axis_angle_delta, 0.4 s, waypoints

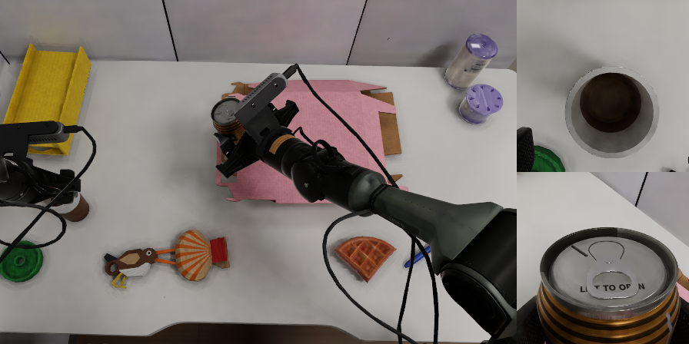R 401 40 178, 64 55 -53, 71 -70 12, 64. L 293 361 139, 26 0 -97, 2 -100 0, 86. Camera 10 5 863, 40 -1 -91, 0 -100 1

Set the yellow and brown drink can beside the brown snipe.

right position: 0.1 5.6 1.4; rotation: 0.79 -0.59 0.14 8.9; gripper: 5.2
left position: 0.0 0.0 0.0; gripper: 8.5
